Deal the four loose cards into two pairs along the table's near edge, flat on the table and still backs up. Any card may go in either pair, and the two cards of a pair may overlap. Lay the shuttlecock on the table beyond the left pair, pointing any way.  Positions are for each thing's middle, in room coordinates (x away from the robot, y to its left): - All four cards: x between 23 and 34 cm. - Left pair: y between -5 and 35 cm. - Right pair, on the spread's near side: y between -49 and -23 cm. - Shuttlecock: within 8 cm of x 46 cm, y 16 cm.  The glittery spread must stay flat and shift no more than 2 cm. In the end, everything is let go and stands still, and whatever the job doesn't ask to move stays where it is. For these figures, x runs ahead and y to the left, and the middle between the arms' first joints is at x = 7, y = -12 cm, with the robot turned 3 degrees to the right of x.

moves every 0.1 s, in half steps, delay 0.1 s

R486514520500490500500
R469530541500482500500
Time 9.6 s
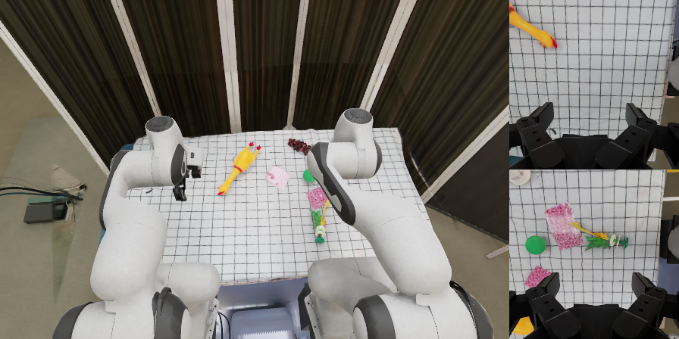C557 R564726383500600500502500400085e568644265 L438730379500600500503500400085e444644262

R454544560500472500500
R443556572497468500500
R440560577496466501500
R441562582496466501500
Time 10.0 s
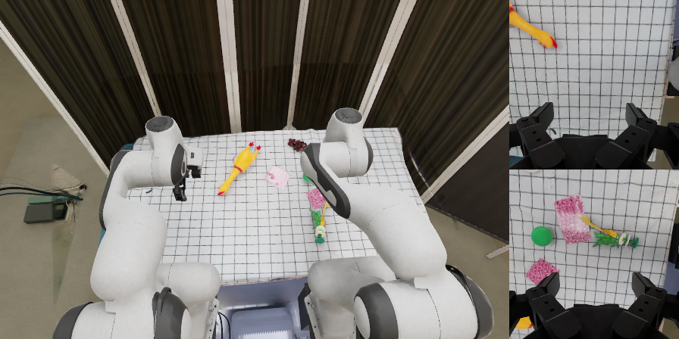C557 R560730388501600502511502401085e569642269 L438730379500600500503500400085e444644262

R443562583496466501500
R443562580496466501500
R443562580496466501500
R441562582496464501500
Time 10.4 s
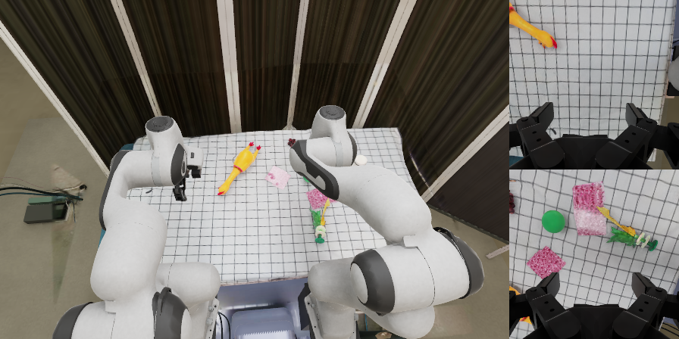C557 R551738399501600502529501404085e568637286 L438730379500600500503500400085e444644262

R443562580496466501500
R443566580496466501500
R443568580496466501500
R443568580499464501500
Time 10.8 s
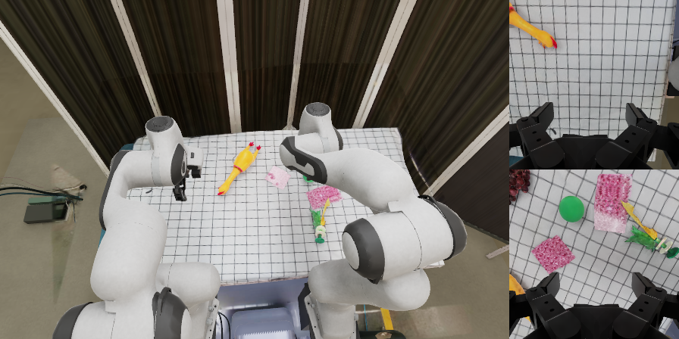C557 R544746409501600501544501410085e566635301 L438730379500600500503500400085e444644262

R444570579499464501500
R444572579499464501500
R447572576497466500500
R447576576497466500500
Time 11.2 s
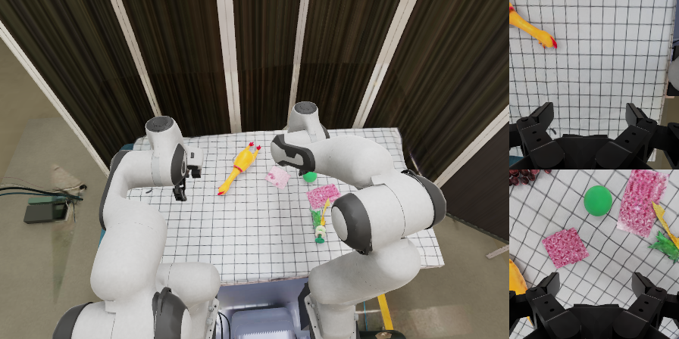C557 R536755418500600501558501418085e563637316 L438730379500600500503500400085e444644262

R450580576499466499500
R452580575499464499500
R455586572499464499500
R456590568500464500500
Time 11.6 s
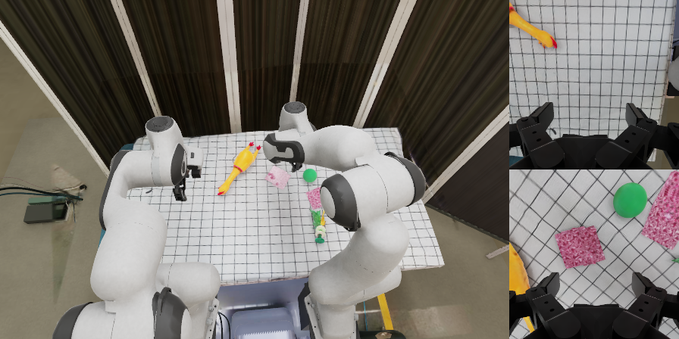C557 R530763426500600500568500427085e560640328 L438730379500600500503500400085e444644262

R460588563500466500500
R469570549500474500500
R478566538500478500500
R486558529501480499500
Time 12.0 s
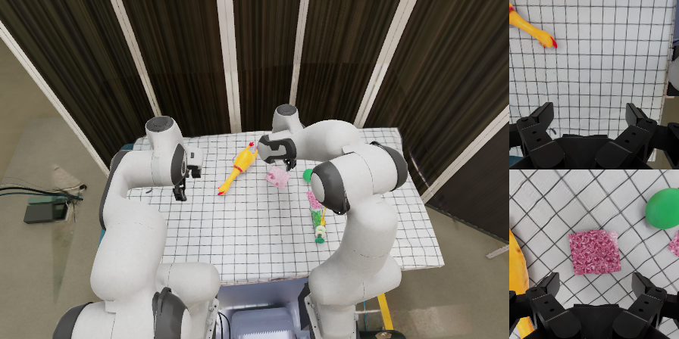C557 R525774434499600500579500439085e557646341 L438730379500600500503500400085e444644262

R489554523501480499500
R489550518501482499500
R491542514500484500500
R492536512500488500500
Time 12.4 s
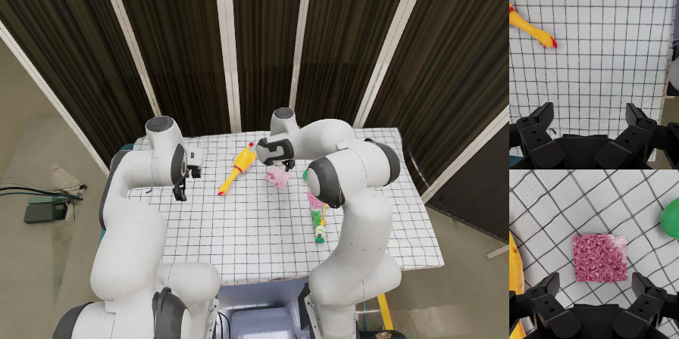C557 R524781436500600500583500445085e555649346 L438730379500600500503500400085e444644262

R495532512501492499500
R497532511501492499500
R497532511501494499500
R495534510500494500500
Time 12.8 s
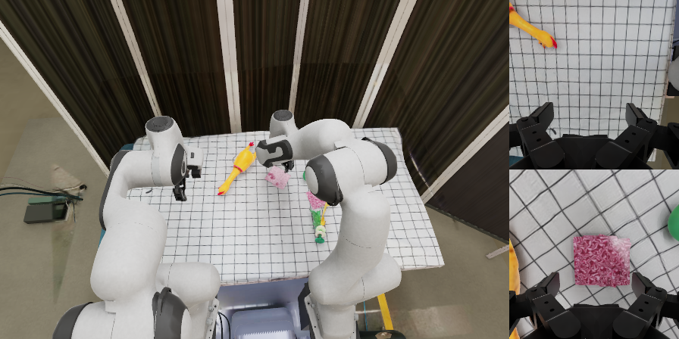C557 R523784436500600499585500447085e555651348 L438730379500600500503500400085e444644262

R495532510500494500500
R495526510
R497520508
R497514508
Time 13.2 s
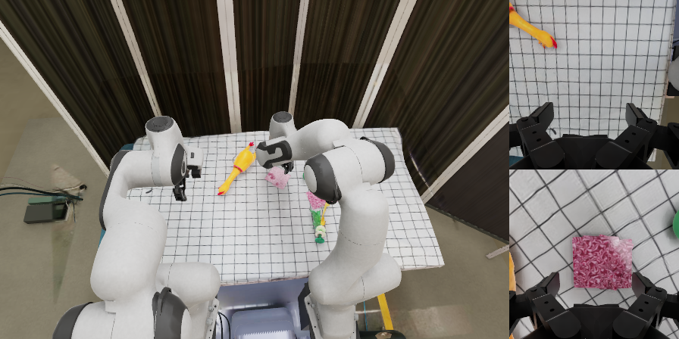C557 R523787436500600499585499447085e555652350 L438730379500600500503500400085e444644262

R497512508
R498512510
R497512508
R497512508
R498512507
R498512507
R498512507
R498512507
R498512507
R498512507
R497510505
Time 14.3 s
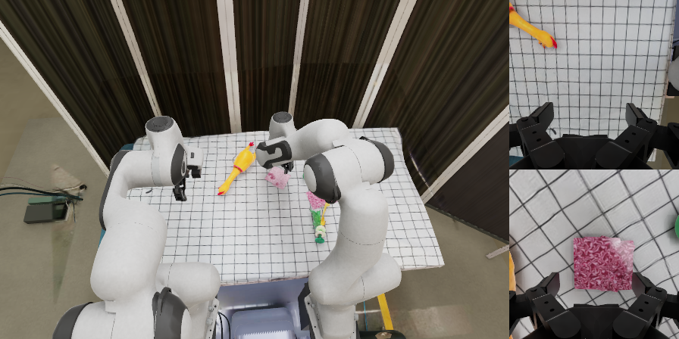C557 R523787437500600499586500449085e554653350 L438730379500600500503500400085e444644262

R498506504
hold
hold
hold
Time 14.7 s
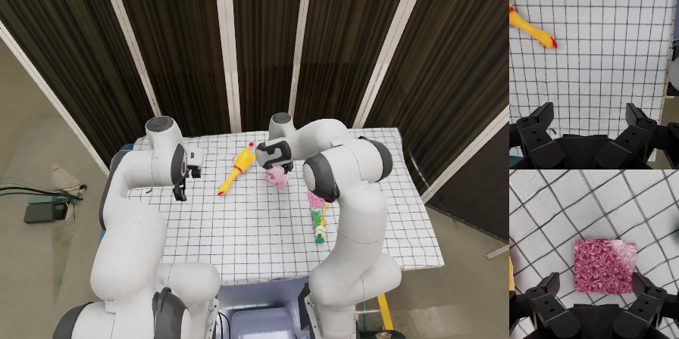C557 R523789438500600499586500449085e554654351 L438730379500600500503500400085e444644262

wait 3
R496514496500502497490
R492532494498504494490
R492546494495506491493
R493556495494508490500
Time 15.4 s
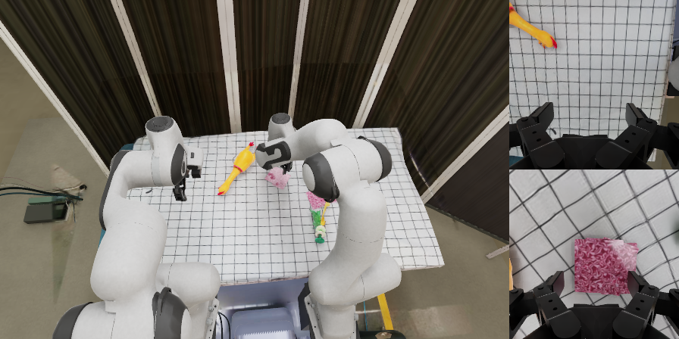C557 R522790437501600499587499450075e554654352 L438730379500600500503500400085e444644262

R497544500496508493500
R501538504498510491500
R502532506499510493500
R502526509500508494500
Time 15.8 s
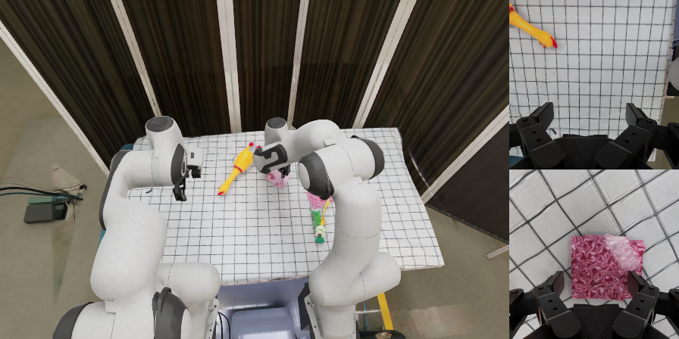C557 R521796436504600496586495450075e552657355 L438730379500600500503500400085e444644262

R501524507500508497500
R500516506500506497500
R501510504500506497500
R504506502501506499500
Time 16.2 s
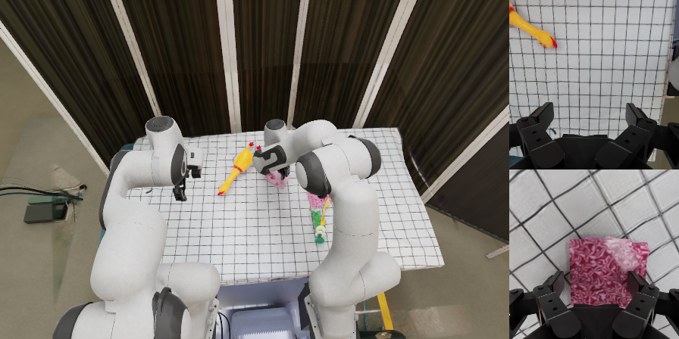C557 R522799436505600496586494449075e551659357 L438730379500600500503500400085e444644262

R510502499501506499500
R513502497501506499500
R516502494501506499500
R518502490501506499500
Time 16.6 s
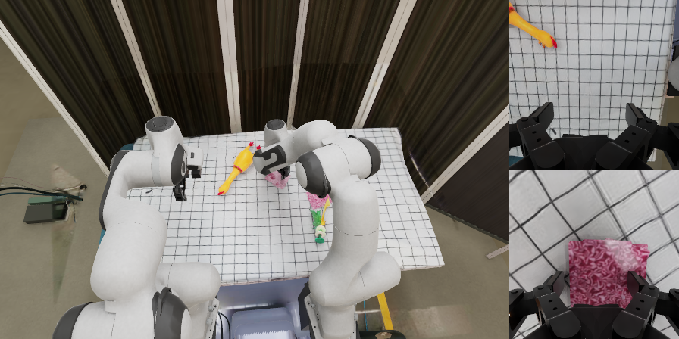C557 R522800437505600496586494449075e551660357 L438730379500600500503500400085e444644262

R519502486501506499500
R516502485
R513498488
R510496491
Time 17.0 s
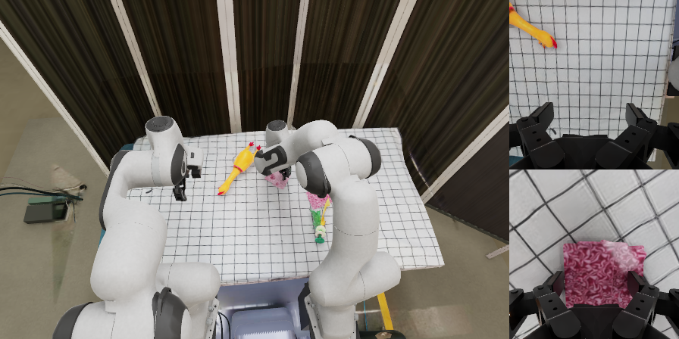C557 R523800436505600496585493448075e551660357 L438730379500600500503500400085e444644262

R509494492
R509494492
R509494492
R509494492
R508494491
R508494491
R505492493
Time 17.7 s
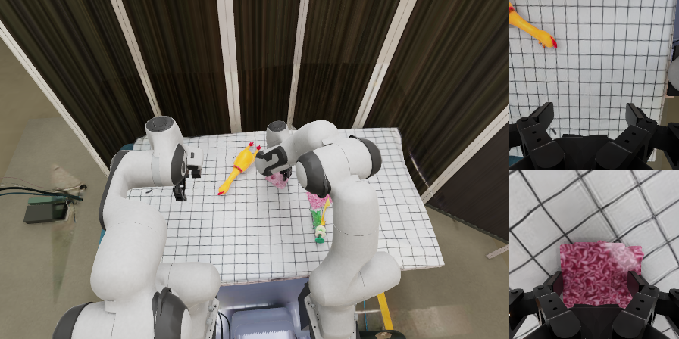C557 R524801436505600496585493447075e551660357 L438729379500600500503500400085e444644262

R503492495
R502494496
R502494496
R502494496
R502494496
R502494496
R502494496
R500494497
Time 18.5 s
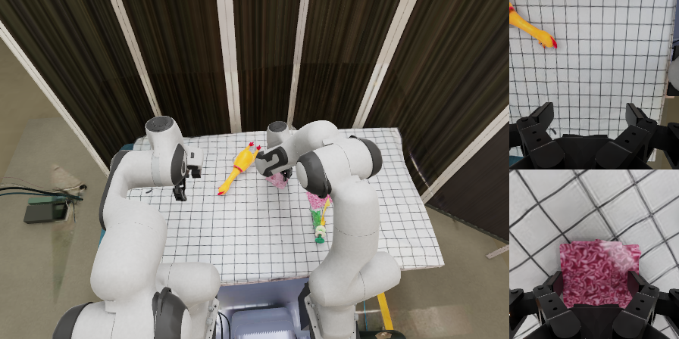C557 R525800435505600496584493447075e551659357 L438729379500600500503500400085e444644262

R501496499
hold
hold
hold
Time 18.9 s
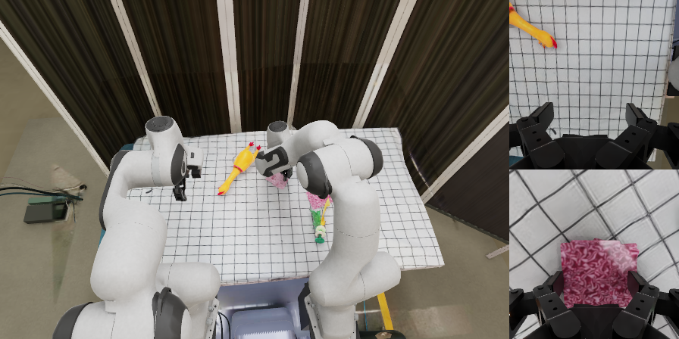C557 R525800435506600496584493446075e551658356 L438729379500600500503500400085e444644262

hold
R500502500500500500494
R500502500500500500494
R500502500500500500490
R500502500500500500494
R499500501500500500490
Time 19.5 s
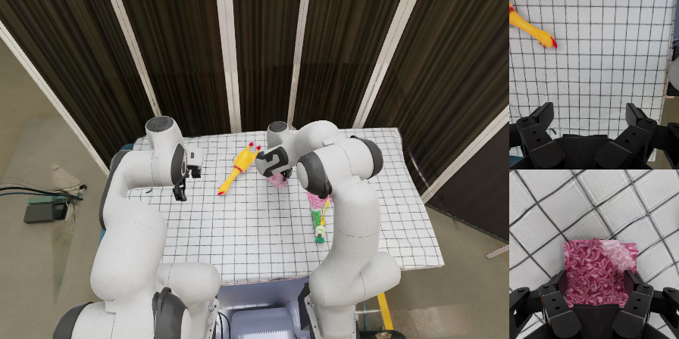C557 R525800435506600496584493446064e551658356 L438729379500600500503500400085e444644262

R499500501500500500495
R499500501500500500488
R499500501500500500494
R499500501500500500489
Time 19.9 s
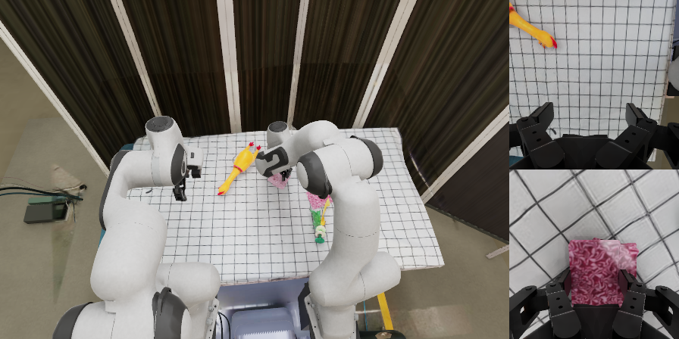C557 R525800435506600497584493446054e551658356 L438729379500600500503500400085e444644262

R500504500499500499493
R500504500499500499487
R500504500499500499487
R500482500500500500478
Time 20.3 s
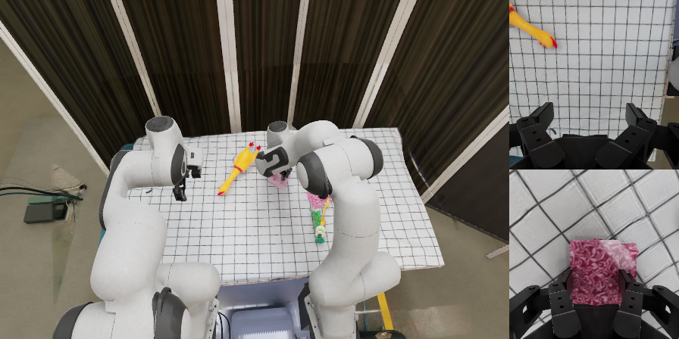C557 R525800435506600497584493446052e552658356 L438729379500600500503500400085e444644262

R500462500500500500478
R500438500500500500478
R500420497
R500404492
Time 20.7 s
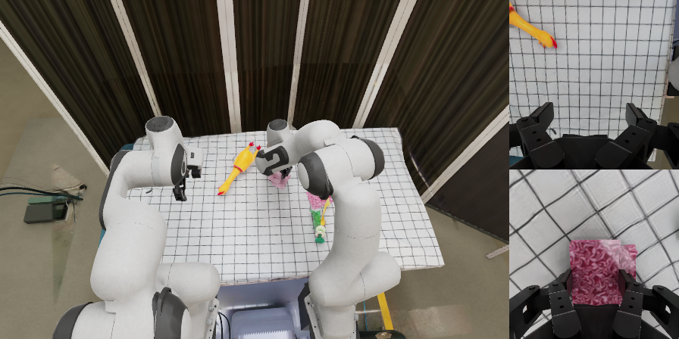C557 R525796436506600498584494446052e552657354 L438729379500600500503500400085e444644262

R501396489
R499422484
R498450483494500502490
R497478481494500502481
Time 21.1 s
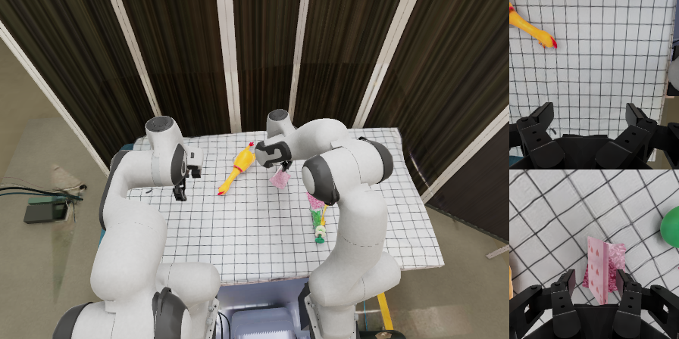C557 R525783437507600499584494446045e553652348 L438729379500600500503500400085e444644262

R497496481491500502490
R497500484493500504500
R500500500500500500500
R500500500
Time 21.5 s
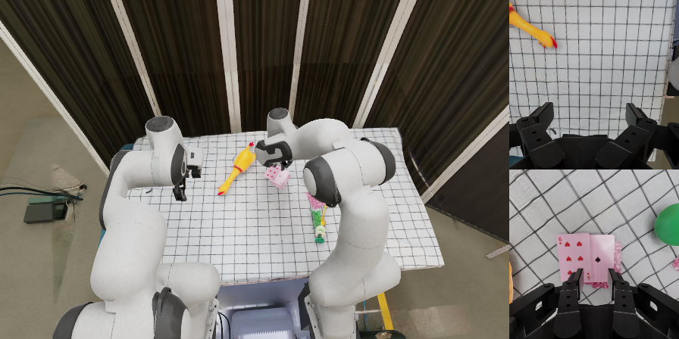C557 R526782436507600499584493446030e554650347 L438729379500600500503500400085e444644262

hold
hold
R489514512500500500540
R480528523497500500540
R476552530497498500540
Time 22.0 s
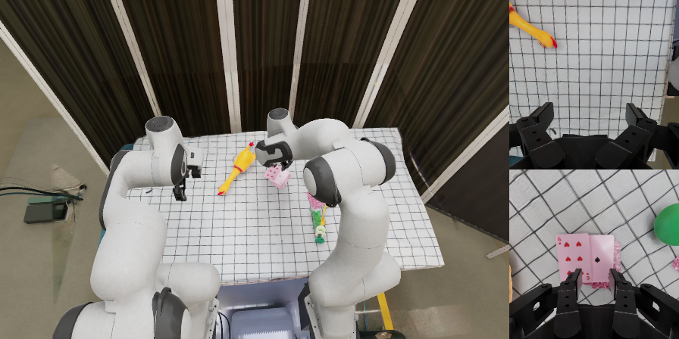C557 R526782436508600499584493446038e554651348 L438729379500600500503500400085e444644262

R471570537494498500540
R472570535494498500534
R474570531494500500525
R479562527497500500516
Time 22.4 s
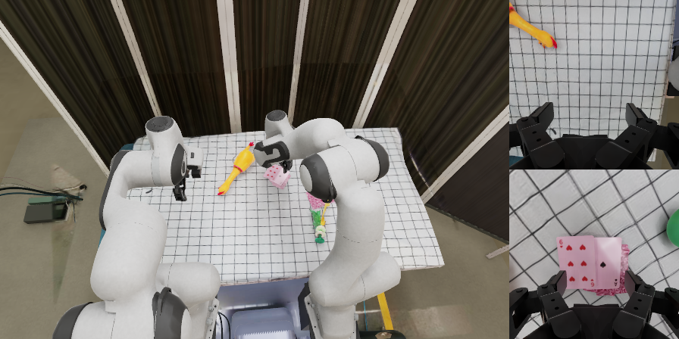C557 R524789438508600496584491446073e552655352 L438729379500600500503500400085e444644262

R480552523497500500507
R483540520
R485534519
R485530519
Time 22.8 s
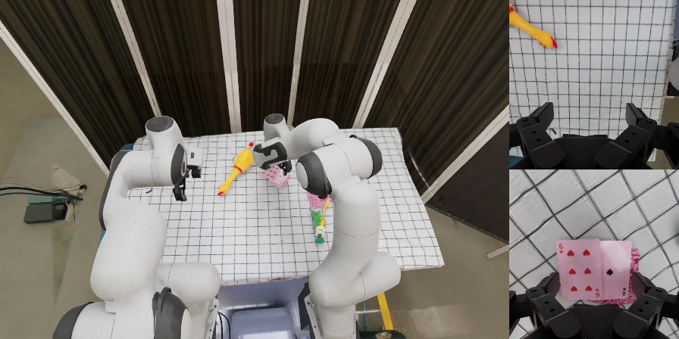C557 R523795439508600495584490446085e551659357 L438729379500600500503500400085e444644262

R485530516
R486528515
R486530515
R486530515
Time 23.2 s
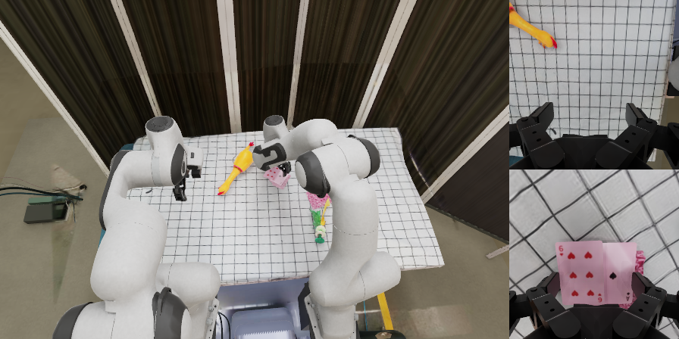C557 R523798439508600495584490446084e551660358 L438729379500600500503500400085e444644262

R486524515
R489520515
R489514515
R489512515
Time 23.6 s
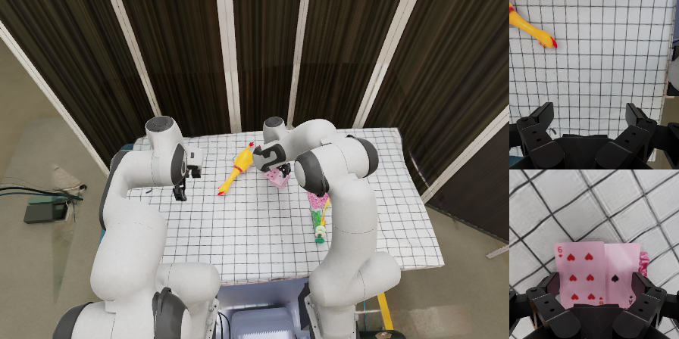C557 R523800439508600494584490446084e550662359 L438729379500600500503500400085e444644262

R489510515
R489510515
R489510512
R492510509
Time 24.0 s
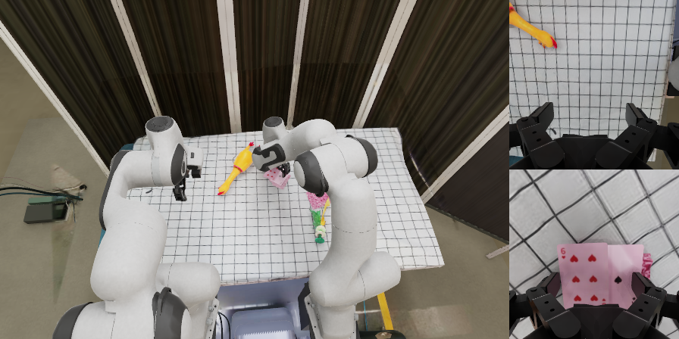C557 R522801440508600495584491447084e550662360 L438729379500600500503500400085e444644262

R497506505
hold
hold
R504500499
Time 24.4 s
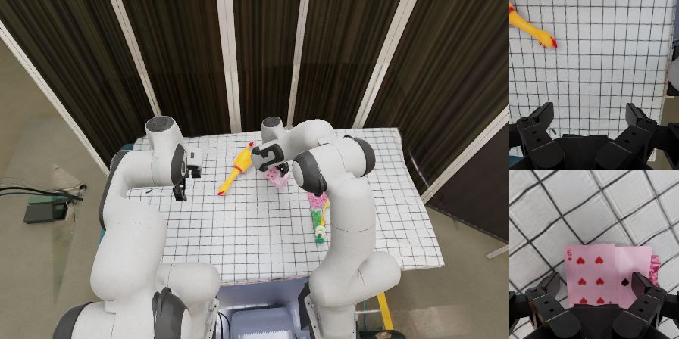C557 R521801441508600495584491447084e549663361 L438729379500600500503500400085e444644262

R506500498
R506500498
R507502496
R509502495
R510504494
R512504492
R512504492
R512504492
R512504492
R512504492
R512504492
R512504492
R512504492
R512504492
R516504488
R522504486
R527504482
R531502478
R534500475
R534498472
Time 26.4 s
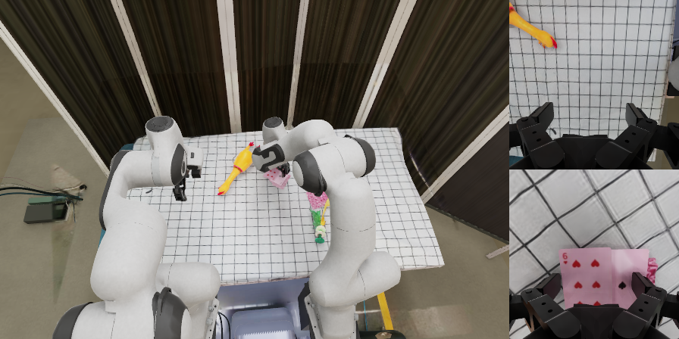C557 R522802441508600496584491446084e550664361 L438729379500600500503500400085e444644262

R534496469
R534496469
R535498467
R536498465
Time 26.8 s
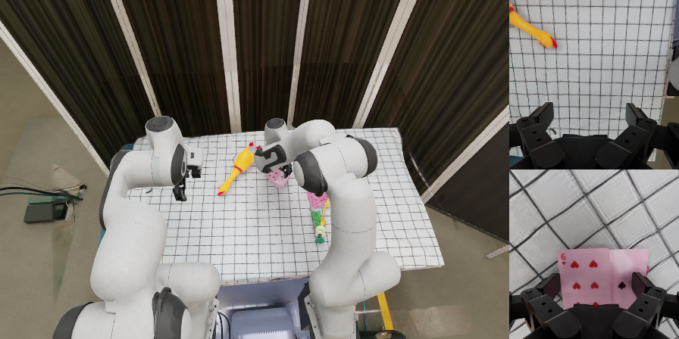C557 R525802440508600496583491445084e550662360 L438729379500600500503500400085e444644262

R533498468
R533498468496494501500
R533498468496494501500
R529498469496494501500
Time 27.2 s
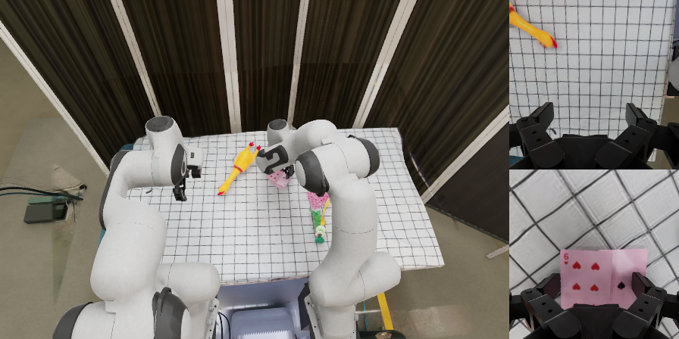C557 R528802439508600496583491445084e551661359 L438729379500600500503500400085e444644262

R526498472496494501500
R521498473497494500500
R518498476499494501500
R518498476497494503500
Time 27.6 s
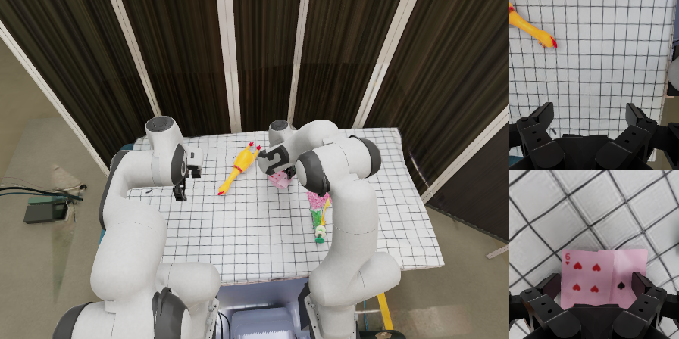C557 R529802438509600496583491445084e552661359 L438729379500600500503500400085e444644262

R518498476496496501500
R517498477496496501500
R516498475496496501500
R516498475496496501500
R509492484496496501500
R502486490496496501500
R499466493496496501500
R498446494496496501500
R498446494496496501500
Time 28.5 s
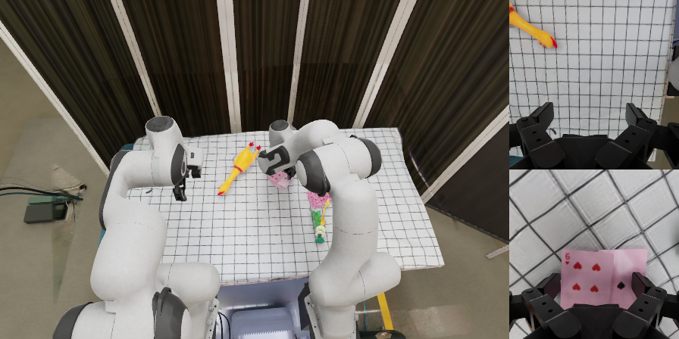C557 R529802438509600496583491445084e552661358 L438729379500600500503500400085e444644262

R498452494496494501500
R498464491496494501500
R498474489496494501500
R497478487496494501500
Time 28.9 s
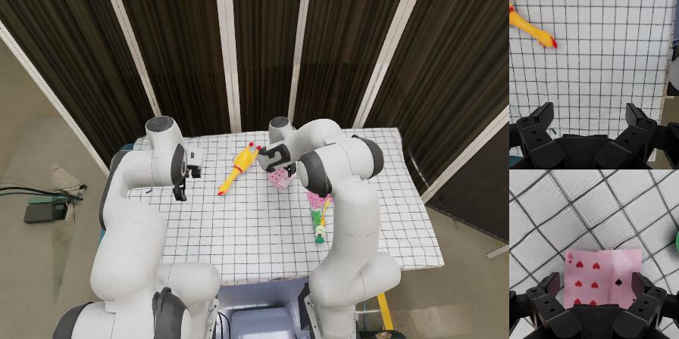C557 R529798439509600497583491445084e552659357 L438729379500600500503500400085e444644262

R497478487494494502500
R497478487494494502500
R497478487494494502500
R497478487496494501500
R497478487496494501500
R496480490
R499482490
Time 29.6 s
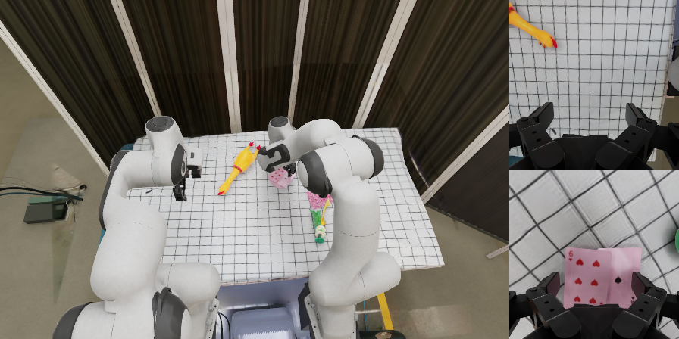C557 R529797439509600496583490446084e552659357 L438729379500600500503500400085e444644262

R500484492
R500484492
R500484492
R500484492
R500484492
R500486492
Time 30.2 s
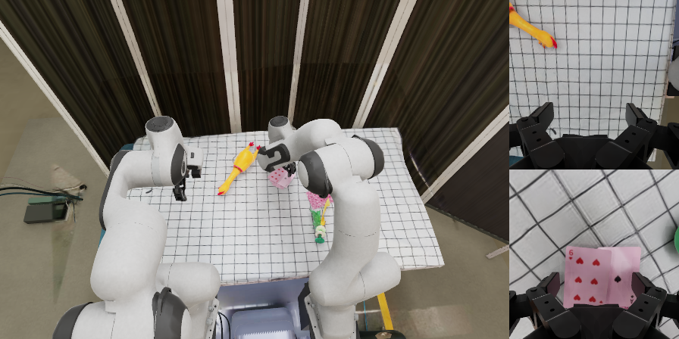C557 R529797439509599496584490446084e552659357 L438729379500600500503500400085e444644262

R500490494
R500494494
R500500494
R500502494
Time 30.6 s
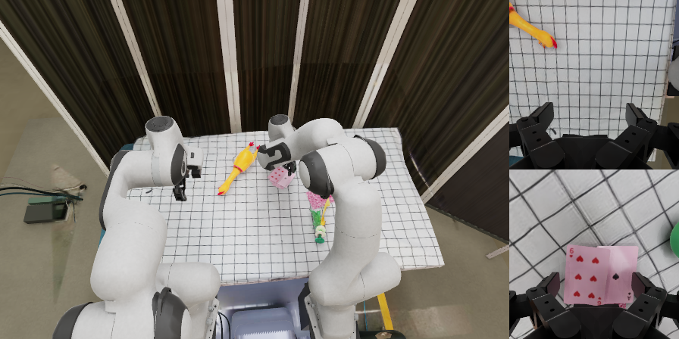C557 R529795439509599495584490447084e553658356 L438729379500600500503500400085e444644262

R500502494
R500502494
R500502494
R492516491
R485528489500502503500
R485534492
R487538498
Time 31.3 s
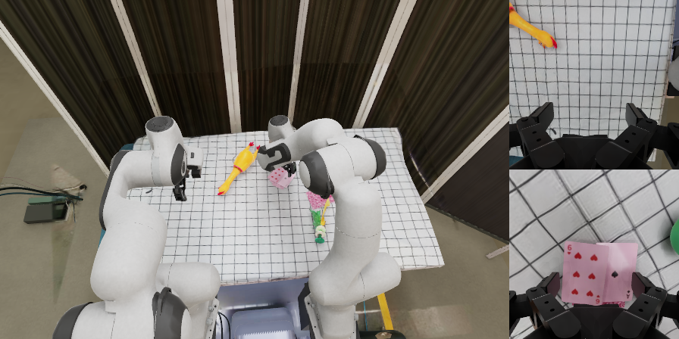C557 R528796437509599494585489448084e553658356 L438729379500600500503500400085e444644262

R490536506
R491536511
R492530512505504503500
R492524512505504503500
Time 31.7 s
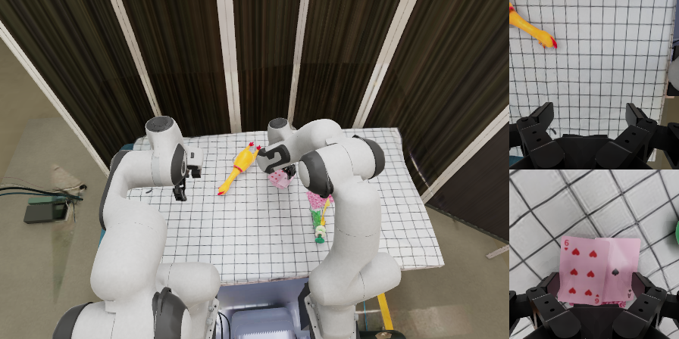C557 R528798435509599493585489448084e553658356 L438729379500600500503500400085e444644262

R497520511504504502500
R501518507
R507516505
R510516502
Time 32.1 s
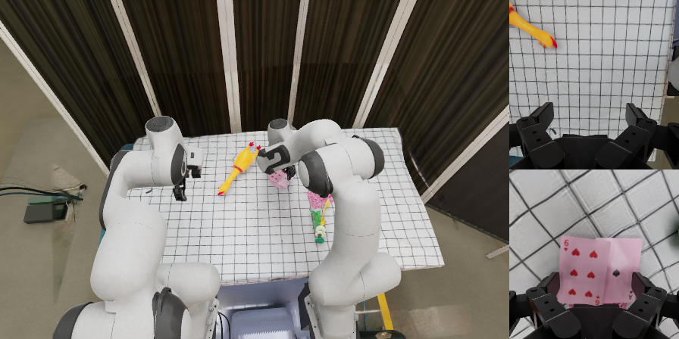C557 R528799435509599493585489448084e553659357 L438729379500600500503500400085e444644262

R514516501504504502500
R514514501505502503500
R514510501505502503500
R514508498505500503500
